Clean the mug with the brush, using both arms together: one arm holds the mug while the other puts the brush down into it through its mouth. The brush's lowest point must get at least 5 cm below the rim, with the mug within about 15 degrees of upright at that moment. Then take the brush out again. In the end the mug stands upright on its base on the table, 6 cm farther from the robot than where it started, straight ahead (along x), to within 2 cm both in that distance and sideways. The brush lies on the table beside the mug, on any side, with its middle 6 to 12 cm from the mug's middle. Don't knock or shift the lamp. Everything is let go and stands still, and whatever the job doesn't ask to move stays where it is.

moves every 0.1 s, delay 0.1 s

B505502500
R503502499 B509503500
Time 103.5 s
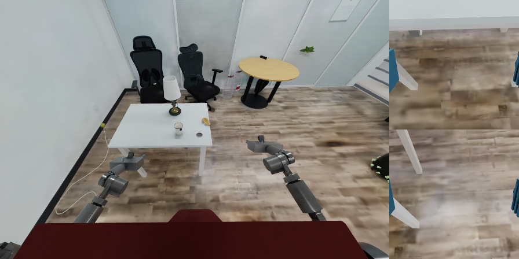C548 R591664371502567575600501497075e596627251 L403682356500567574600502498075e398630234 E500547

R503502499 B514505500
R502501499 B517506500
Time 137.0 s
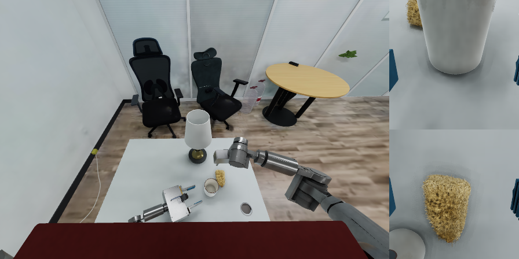C548 R539671335499598521600501501074e594603288 L500684298585534540543500410076e389630231 E500547

hold
hold
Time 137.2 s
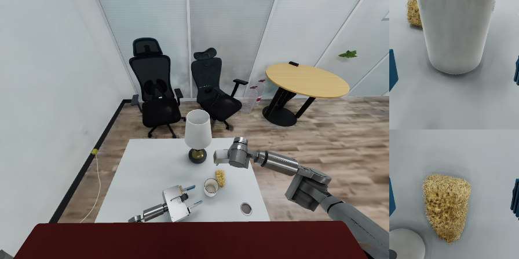C548 R539671335499598521600501501074e594603288 L500684298585534540543500410076e389630231 E500547

hold
hold
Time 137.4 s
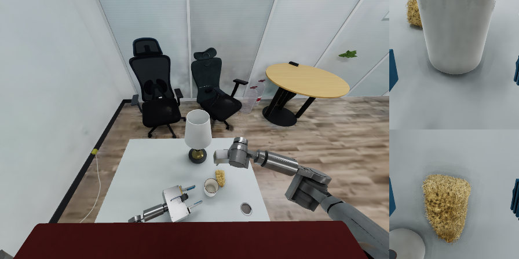C548 R539671335499598521600501501074e594603288 L500684298585534540543500410076e389630231 E500547

hold
hold
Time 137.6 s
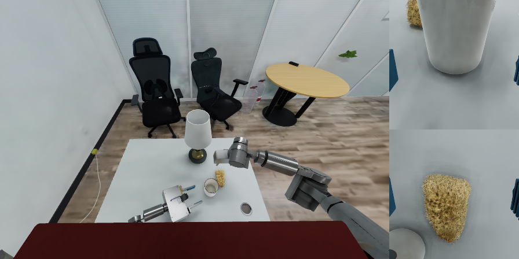C548 R539671335499598521600501501074e594603288 L500684298585534540543500410076e389630231 E500547

hold
hold
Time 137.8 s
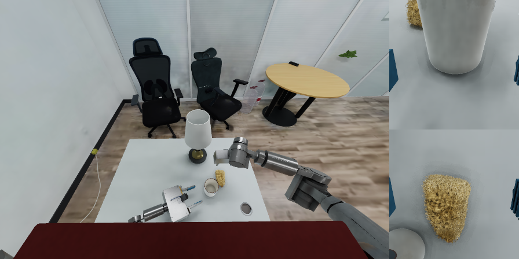C548 R539671335499598521600501501074e594603288 L500684298585534540543500410076e389630231 E500547

done
